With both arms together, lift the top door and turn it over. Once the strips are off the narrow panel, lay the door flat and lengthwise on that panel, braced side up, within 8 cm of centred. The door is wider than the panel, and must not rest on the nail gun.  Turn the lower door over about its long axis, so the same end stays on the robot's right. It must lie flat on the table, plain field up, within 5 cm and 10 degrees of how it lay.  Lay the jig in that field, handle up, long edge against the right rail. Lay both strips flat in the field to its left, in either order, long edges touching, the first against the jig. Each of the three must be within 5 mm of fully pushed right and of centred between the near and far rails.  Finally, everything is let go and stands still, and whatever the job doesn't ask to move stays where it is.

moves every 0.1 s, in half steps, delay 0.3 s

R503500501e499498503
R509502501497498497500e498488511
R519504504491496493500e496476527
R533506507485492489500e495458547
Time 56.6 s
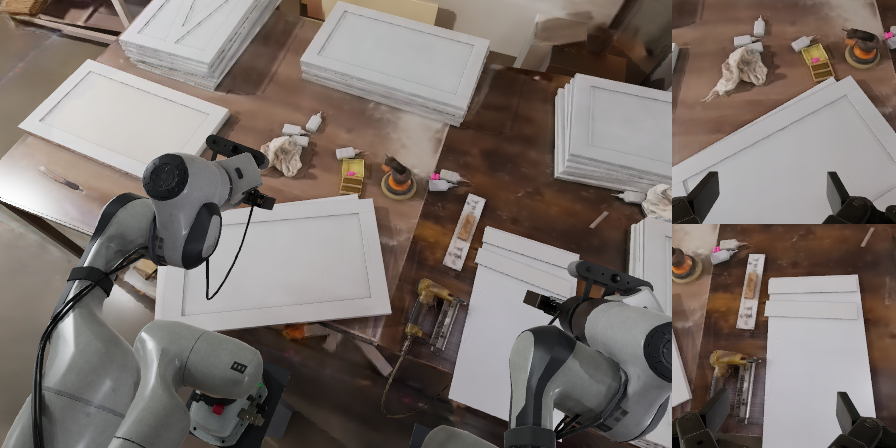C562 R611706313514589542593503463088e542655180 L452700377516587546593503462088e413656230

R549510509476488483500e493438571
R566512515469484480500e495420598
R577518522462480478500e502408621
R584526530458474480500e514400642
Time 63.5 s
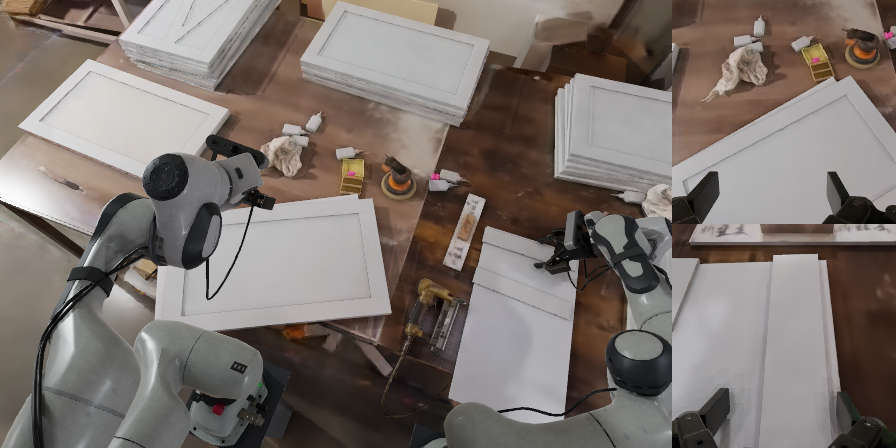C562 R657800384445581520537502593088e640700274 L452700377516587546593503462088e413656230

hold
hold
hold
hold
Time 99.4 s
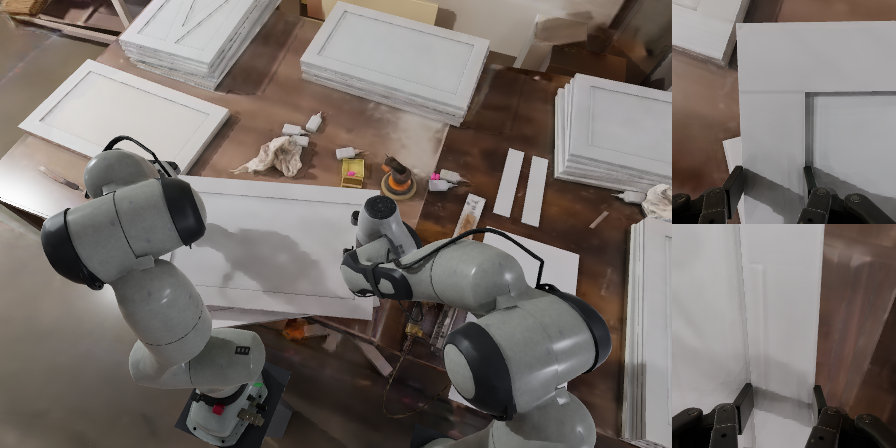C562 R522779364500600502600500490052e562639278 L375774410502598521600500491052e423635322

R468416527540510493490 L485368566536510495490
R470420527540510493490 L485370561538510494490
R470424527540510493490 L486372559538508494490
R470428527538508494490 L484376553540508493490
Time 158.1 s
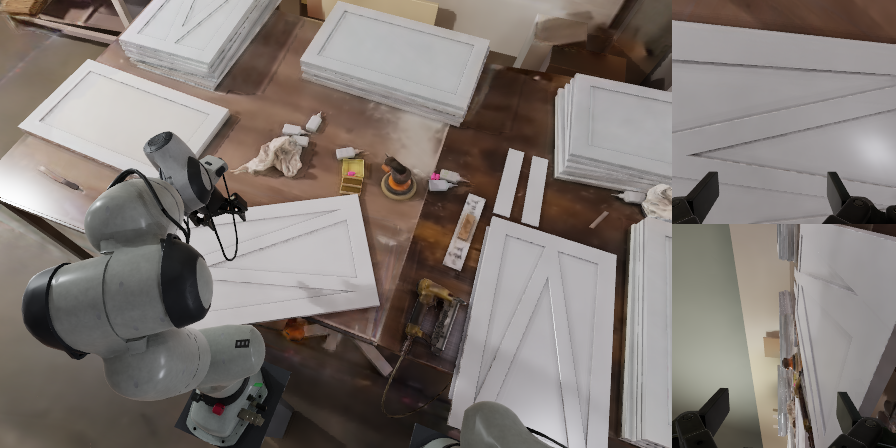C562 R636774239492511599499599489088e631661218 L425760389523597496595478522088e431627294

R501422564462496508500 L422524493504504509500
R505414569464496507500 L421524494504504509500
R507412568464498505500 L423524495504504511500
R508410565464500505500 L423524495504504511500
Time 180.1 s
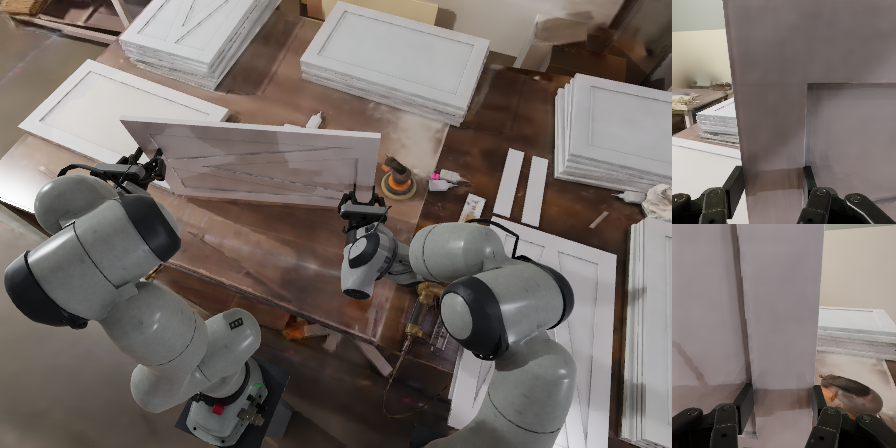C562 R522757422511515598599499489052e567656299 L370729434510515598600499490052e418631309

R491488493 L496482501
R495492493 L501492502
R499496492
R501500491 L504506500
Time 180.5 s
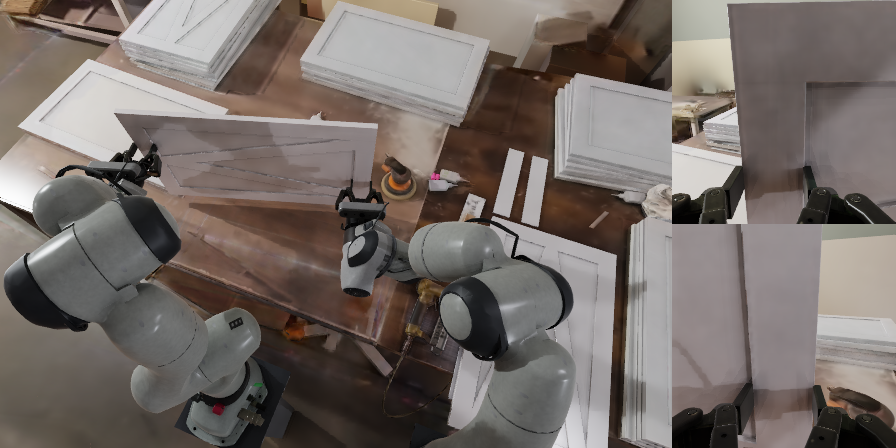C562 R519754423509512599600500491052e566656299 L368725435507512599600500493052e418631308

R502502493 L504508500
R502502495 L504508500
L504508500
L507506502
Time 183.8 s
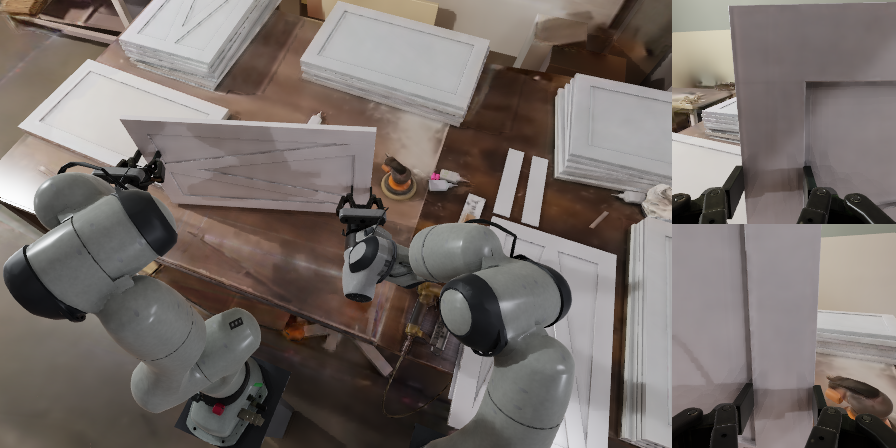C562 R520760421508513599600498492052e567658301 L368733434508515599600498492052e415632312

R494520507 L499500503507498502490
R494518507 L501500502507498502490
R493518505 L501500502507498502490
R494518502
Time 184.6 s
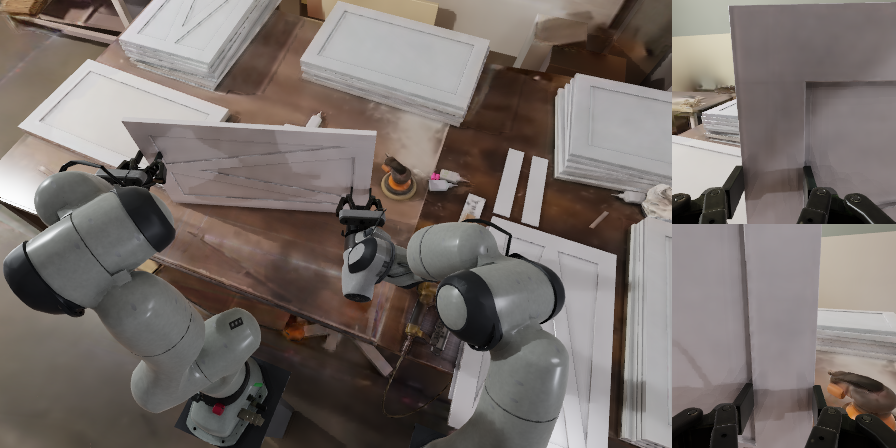C562 R520763423508512599600499492052e567661303 L368735435508513599600499492052e414633314

R498498494
R498498494
R498498494
R498498494
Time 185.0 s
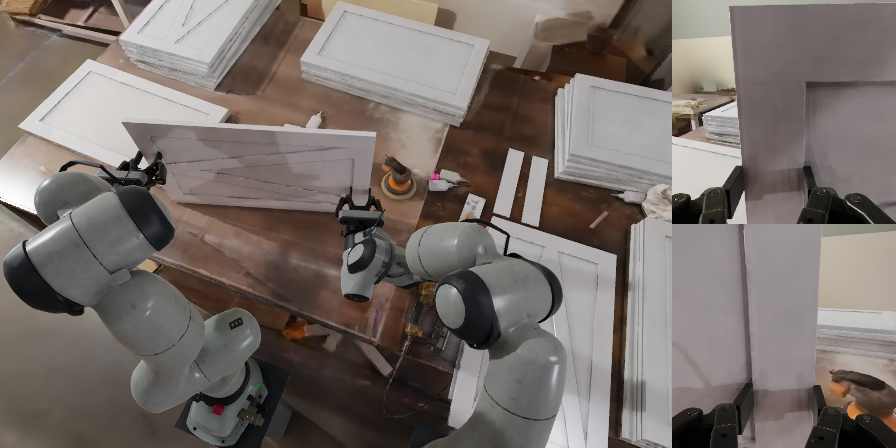C562 R519764423508512599600500492052e566662304 L368735435507512599600500493052e414633314

R498498494
R498498494
R498498494
R498498494 L501498497498500501525
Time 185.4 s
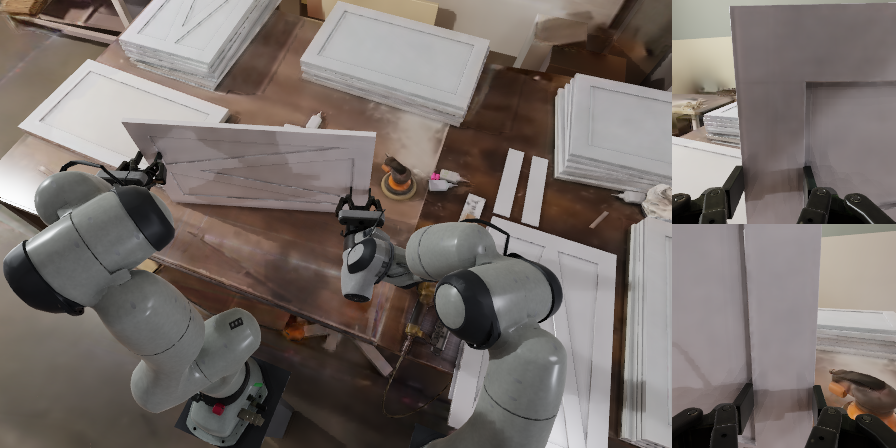C562 R519764423508512599600500492052e566662304 L368735435507512599600499493052e414633314

R498498494 L501498497498500501525
R498498494 L501498497498502501525
R500498496 L501504497498500501518
R507498497 L493516492
R513498499 L491524493493500498500
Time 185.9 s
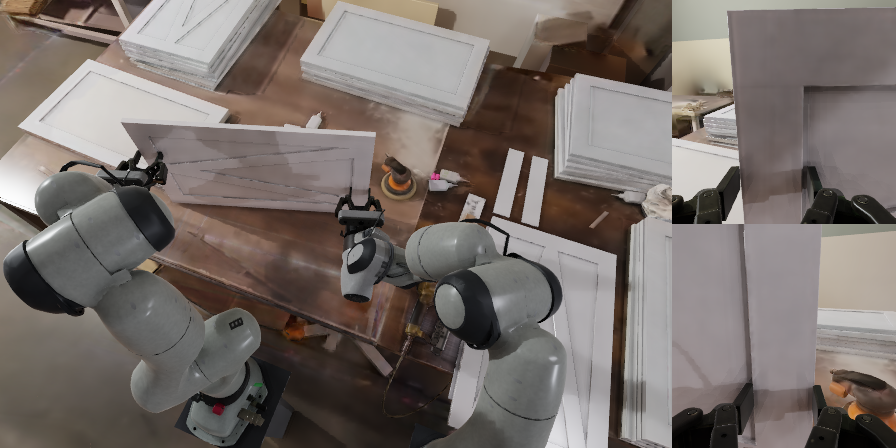C562 R519764423508512599600500492052e566662304 L369734435507511599600500493065e414633314

R513498499 L490524495494500500500
R513498499 L490524497
R513498499 L491518499
R513498499 L492514501
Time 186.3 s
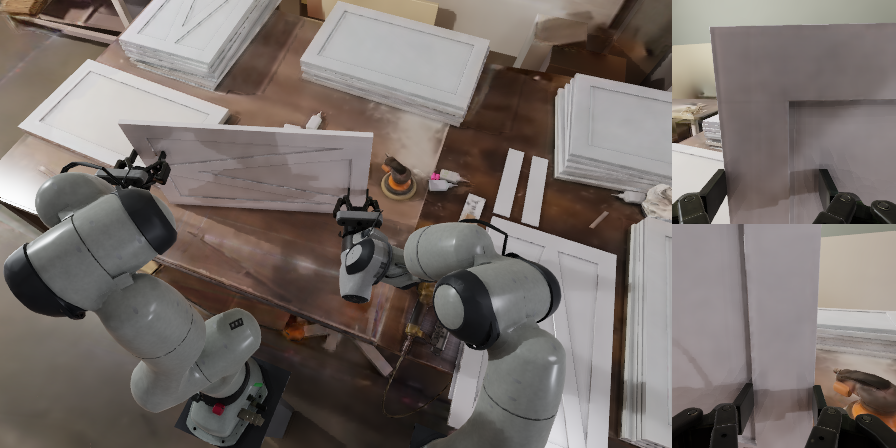C562 R518764422507512599600500493052e566662304 L369732435507510599600500493077e415633312

R513498499 L493512503
R511498500 L495510504
R509498501 L489498476496500500500
R505498502 L485486450494498496500
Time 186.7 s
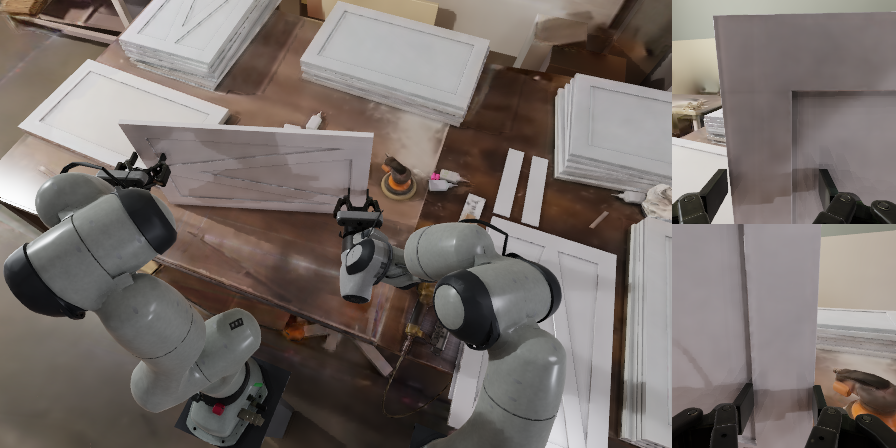C562 R518764422507512599600500493052e566662303 L369734434506512599600500494077e415633312

R503498503 L484478442494498496500
R503498503 L476454449483490489500
R503498503 L473432463473484485500
R503498503 L470412477466480479500
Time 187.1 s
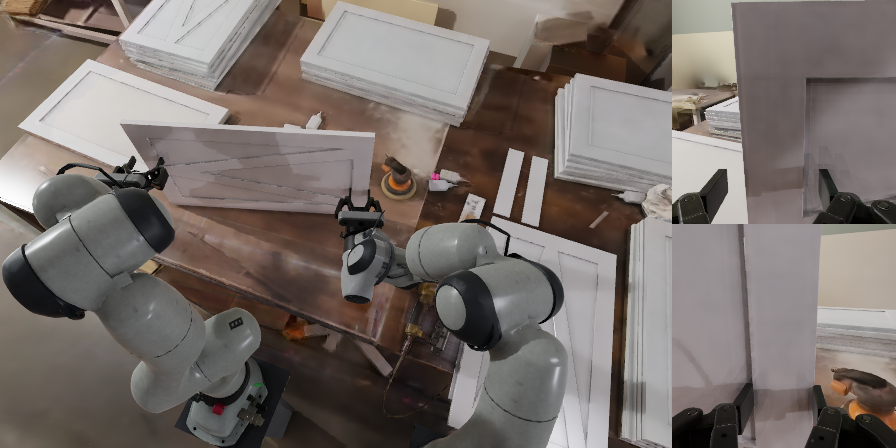C562 R519764422507513599600500493052e566661303 L367736431507515599600499494077e415632312

R503498503 L470396488464478478500
R503498503 L469398493464478478500
R503498503 L469406497464476478500
R503498503 L465418498464476478500
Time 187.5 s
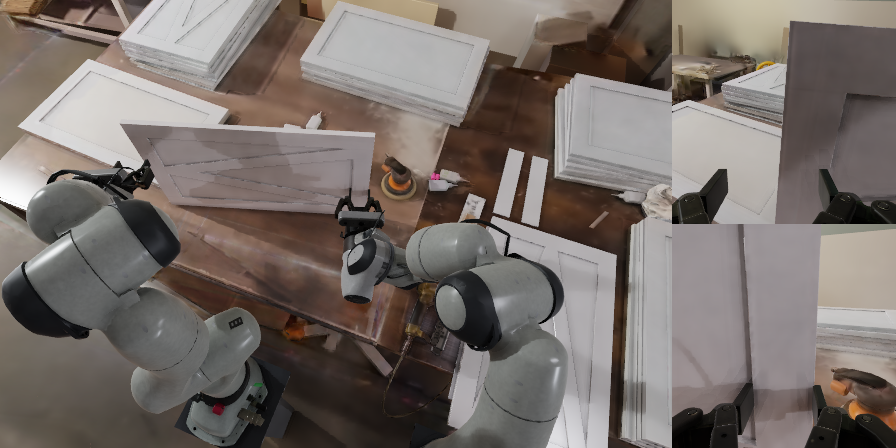C562 R519764422507513599600500493052e566661303 L359731426501530595599489502077e420630304

R503498503 L468430501466478479500
R503498503 L480448503475482484500
R501498504 L482450503476484483500
L492464501482488488500
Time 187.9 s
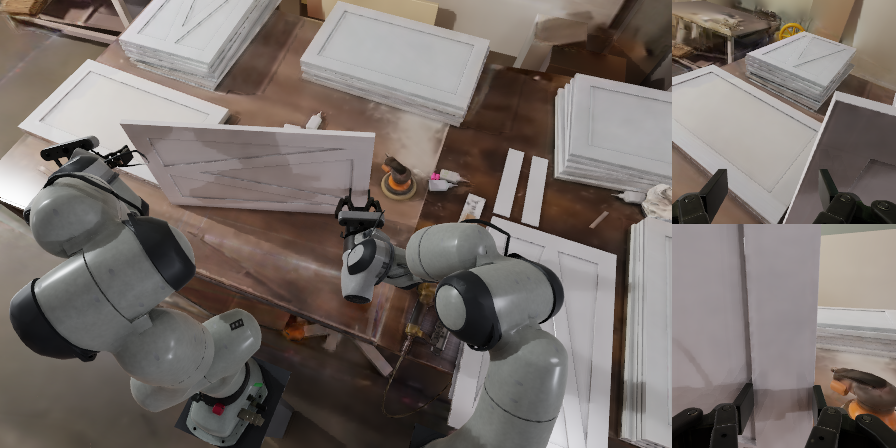C562 R519764422507513599600500493052e566661303 L352718424495551586596480518077e426628297

L487456499479486485500
L490464497485490489500
L486452497478486483500
L484446498472484478500
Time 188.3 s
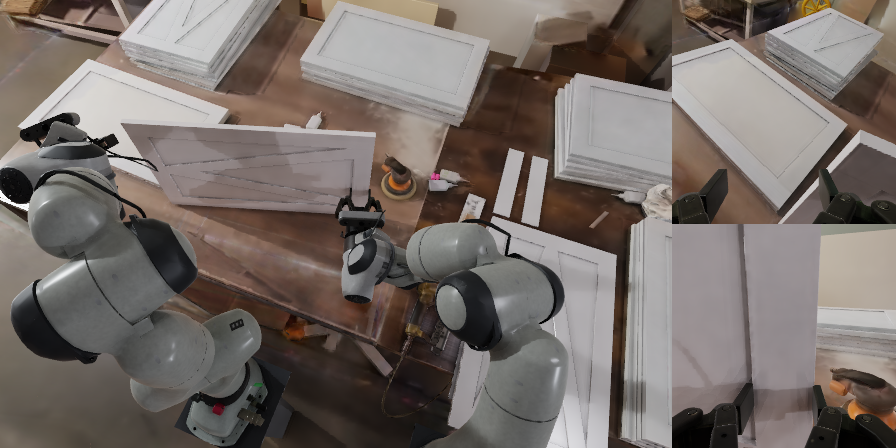C562 R519764422507513599600500493052e566661303 L347712425492563577593476529077e427628297

L487442499466480472500
L491442504465478471500
L508458510466476468500
L520474518466476466500
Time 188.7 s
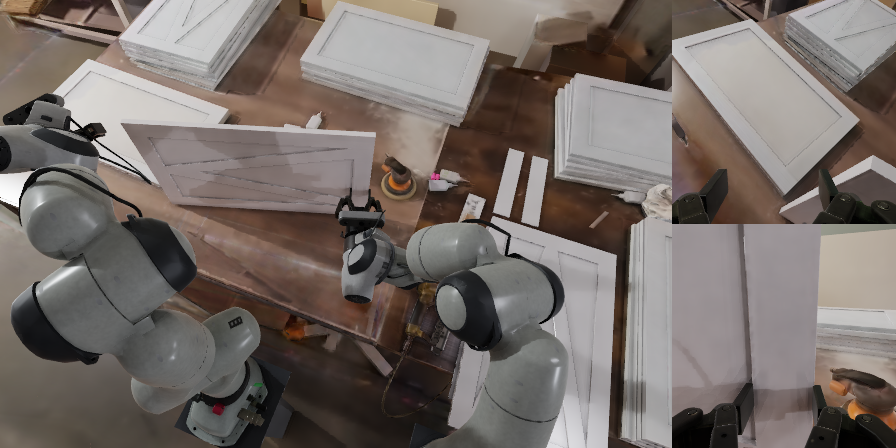C562 R519764422507513599600500493052e566661303 L342706424491574567588475540077e426628297

L541490527465474464500
L551500532467474464500
L560504535467472464500
L566504532467472464500
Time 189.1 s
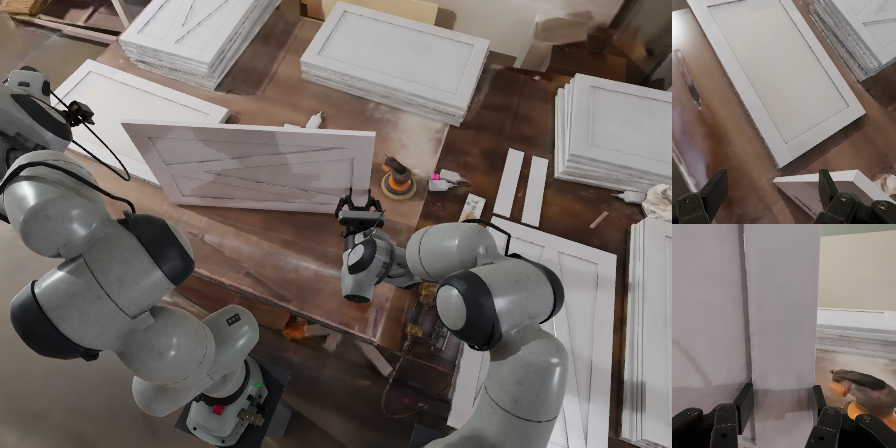C562 R519763422508512599600500492052e566661303 L343698422494586551577471557077e425628299

L570502531467472464500
R500504500 L572498532467474465500
R499506498 L572498532467474465500
R499506498 L573496534467474465500
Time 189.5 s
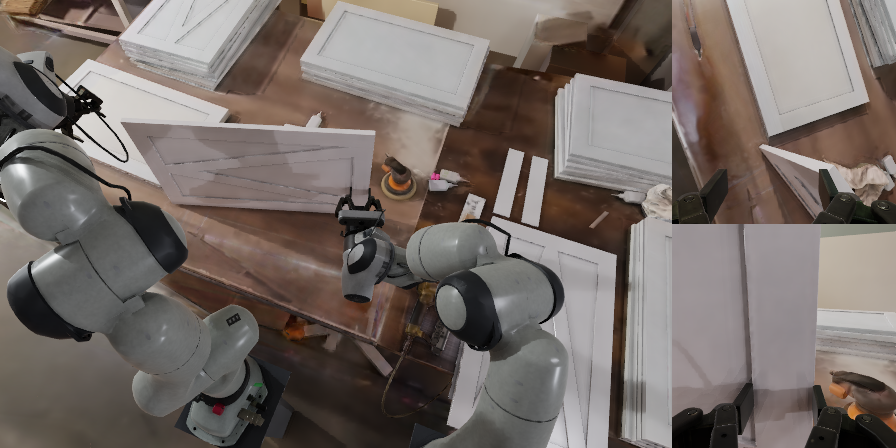C562 R519763422508512599600499492052e566661303 L351698425504593536561469573077e421630305

R499506498 L573496534467474464500
R499506498 L573496534467474464500
R499506498 L576496535467474464500
R499506498 L578494536469474463500
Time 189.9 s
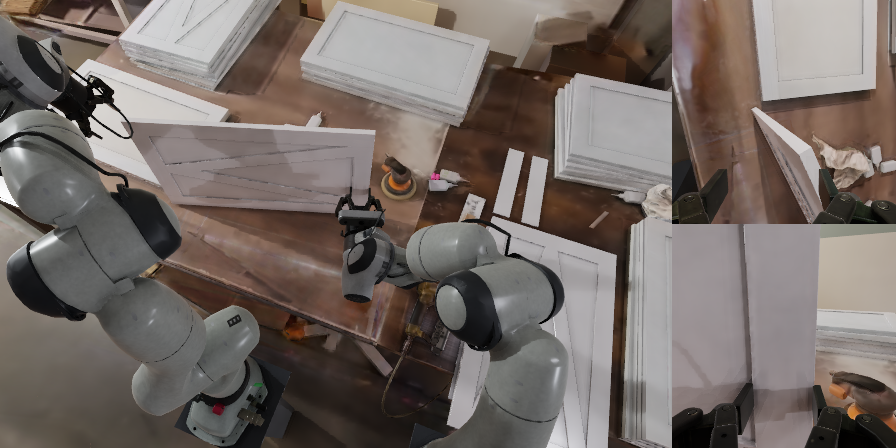C562 R519763422508512599600499492052e566661303 L360698428516596523542473586077e416633313

R499506498 L585492538470474462500
R499506498 L588490539472474460500
R499506498 L580508536477480464500
R499506498 L566524532482486470500
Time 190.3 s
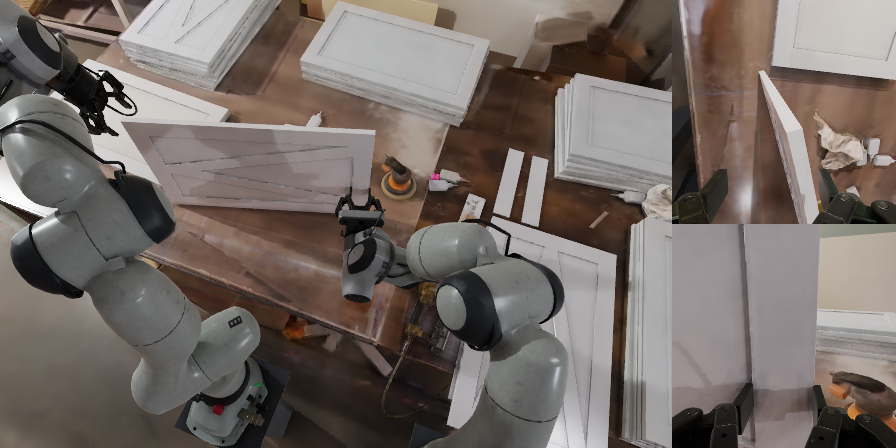C562 R519763422508512599600499492052e566661303 L369698430528596509523484596077e411637322

R499506498 L557532525488490475500
R499506498 L548530518492496479500
R499504498 L542522514496500484500
L538512509499502487500
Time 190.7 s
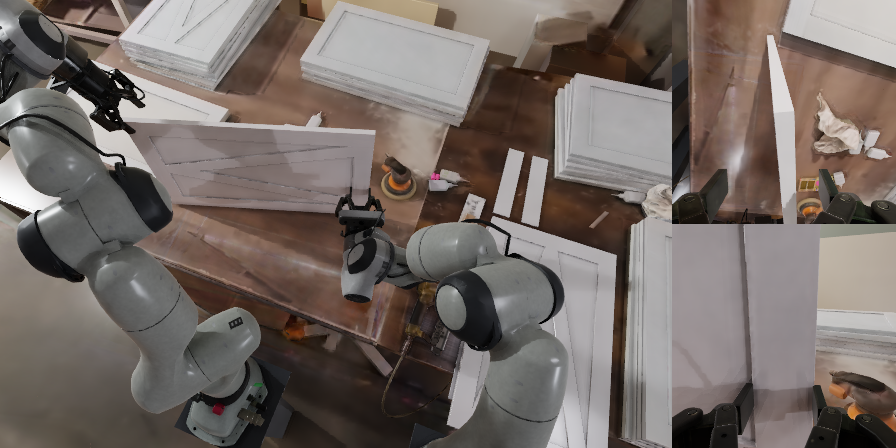C562 R519763422508512599600500492052e566661303 L376702433540592502509494599077e407643329

L536508510502502489500
L536506510503502490500
L536510510503502490500
L534512510503502492500
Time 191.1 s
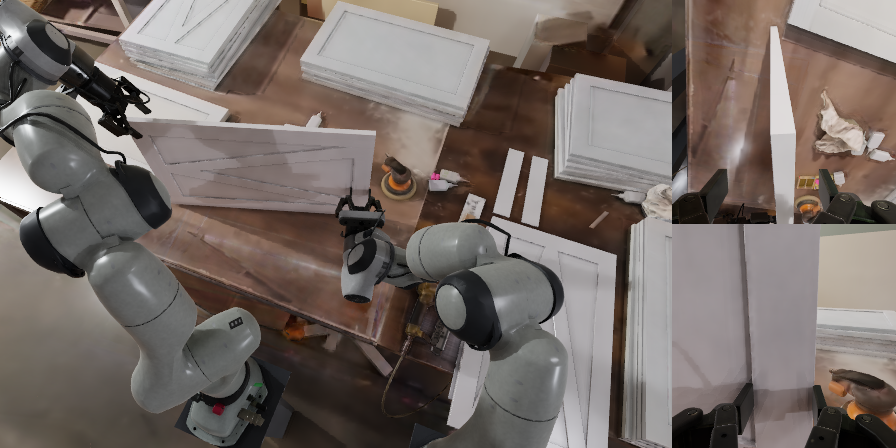C562 R519764422508512599600500492052e567661303 L377707434543590500507497600077e405645332

L534512510505502492500
L534508510505502492500
L534502510505502492500
L534496510505504492500
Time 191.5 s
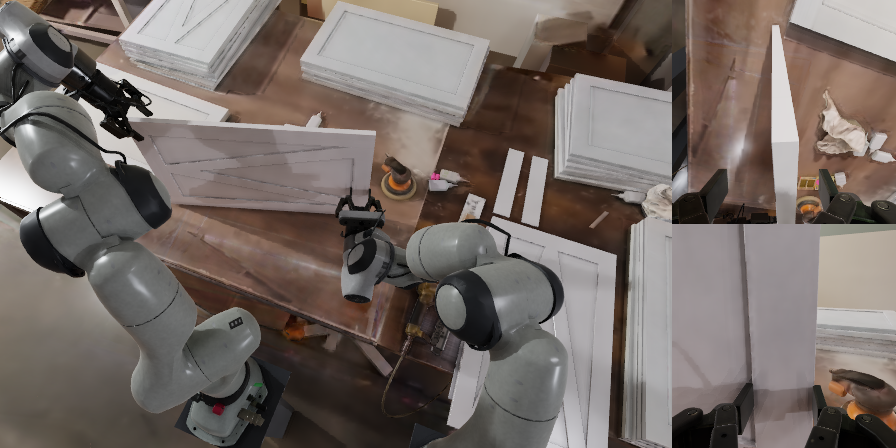C562 R519764422508512599600500492052e567661303 L377709434544590499507498600077e405645332

L534494510505504492500
L534492510505504492500
L534492510505504492500
L528494506504504494500
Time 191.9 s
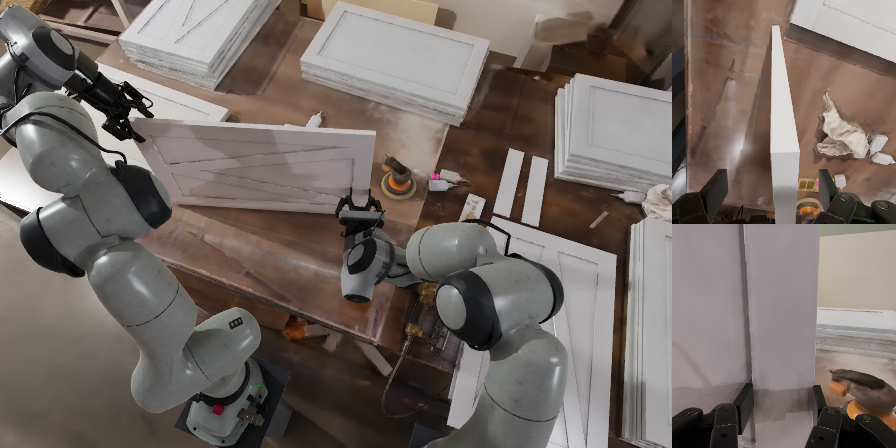C562 R519764422508512599600500492052e567661303 L377711434544590499506498600077e405645332

L518496502
L507498497
L500498496
L498496494
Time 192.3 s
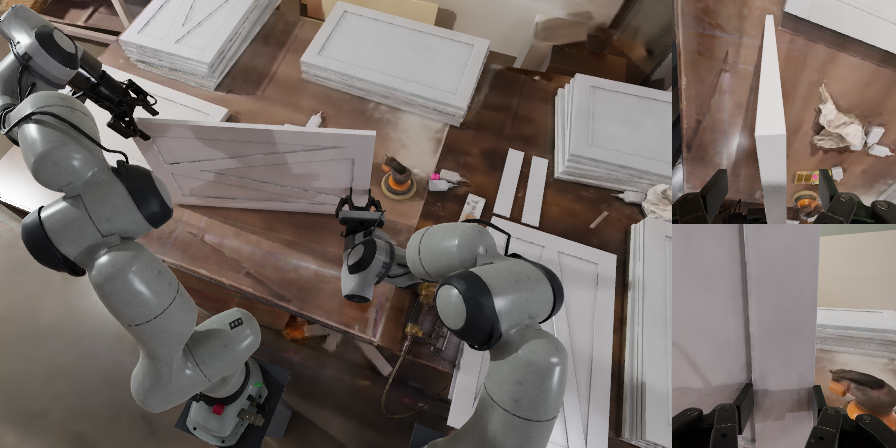C562 R519764422508512599600500492052e567661303 L381710436546589500507496600077e405645332

L498496494
L499496496
hold
hold
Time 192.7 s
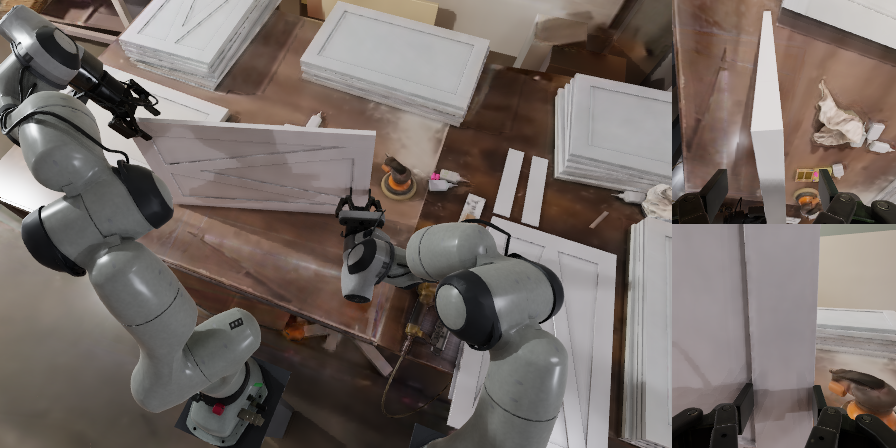C562 R519764422508512599600500492052e567661303 L382710436547588500508496600077e406645332

hold
hold
hold
hold
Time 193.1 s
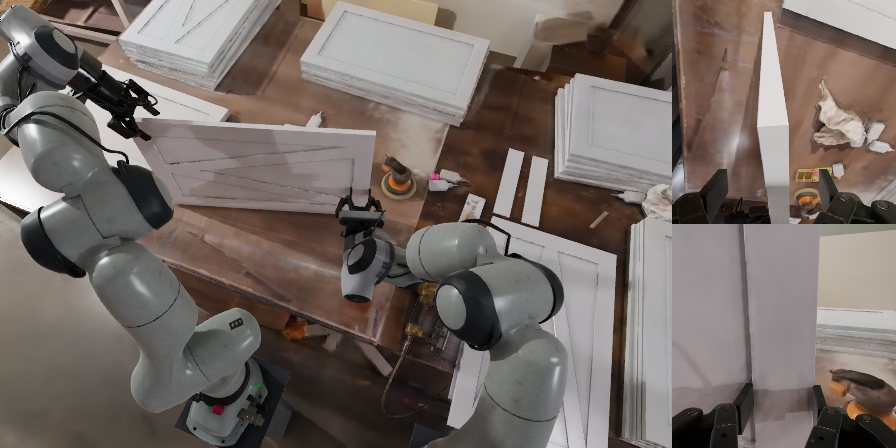C562 R519764422508512599600500492052e566661303 L382710435547588501508495600077e406644331

hold
R498500501499500498537 L501502502500500500460
R498500501499500498537 L501502502500500500460
R498500501499500498537 L501502502500500500460
R499506498497500499528 L501502502500500500460
R506518493496500500516 L501500502500500500460
R510524492494500500505 L498500501500500500465
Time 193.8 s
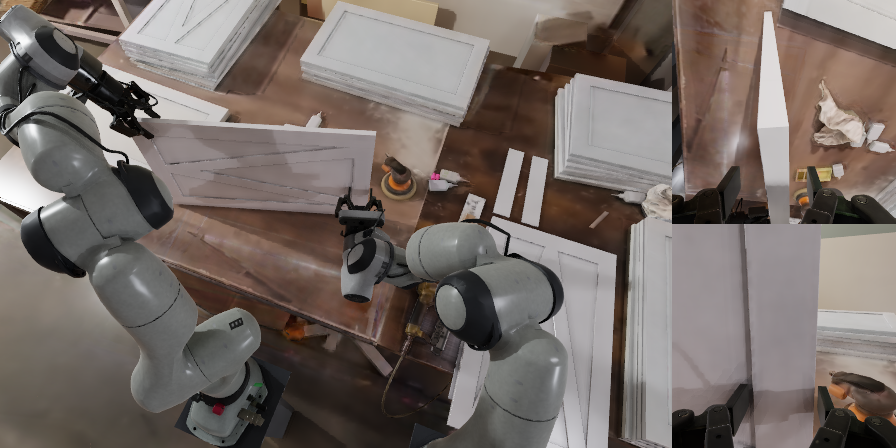C562 R519761423508510599600500492072e566661303 L382710435547588501508495600042e406644331

R510526492494500500500 L500500500500500500478
R510524494494500500500 L498500501500500500483
R509518496 L498500501500500500483
R506510500 L498500501500500500483
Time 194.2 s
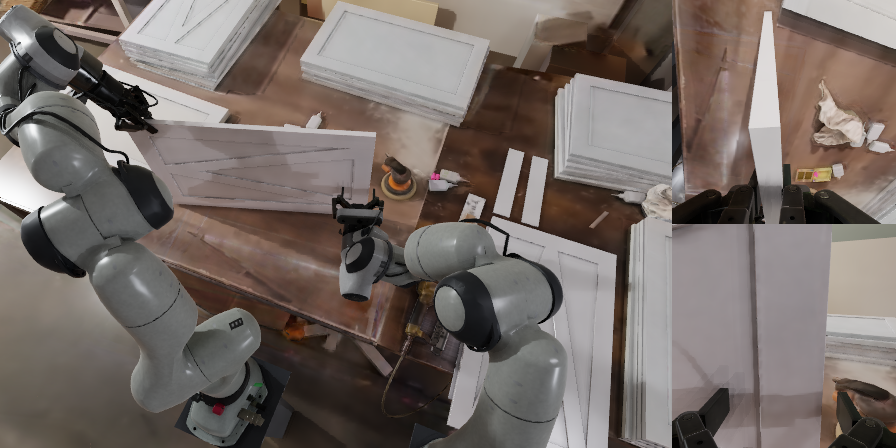C562 R518761423507510599600499493088e566661303 L382710435547588501508495600018e406644331

R503506501
hold
hold
hold
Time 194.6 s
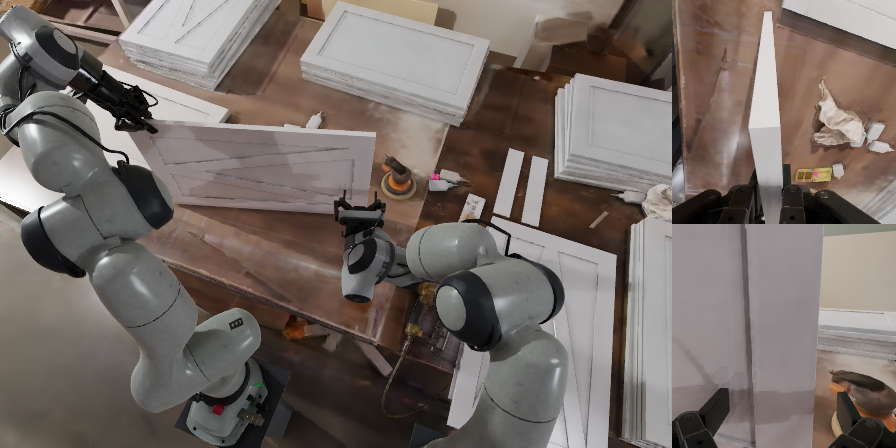C562 R519763422508513599600499493088e566661303 L382710435547588501508495600018e406644331

R507498474494504502500
R520496445489506504500
R521492443489506504500
R548480452481510505500
R574474465471516509500
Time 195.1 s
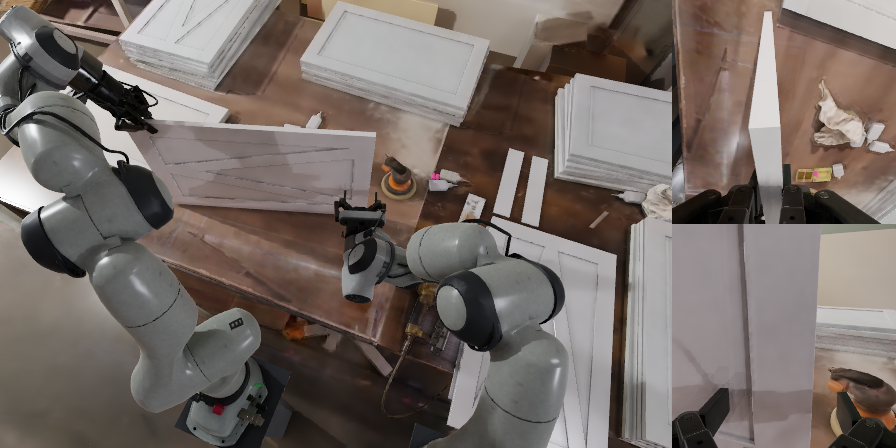C562 R520764421508514599600500492088e567660302 L382710435547588501508495600018e406644331

R567468479477514507500
R577464483474514506500e538448449
R583472481471516507500e539452451
R564480482476512505500
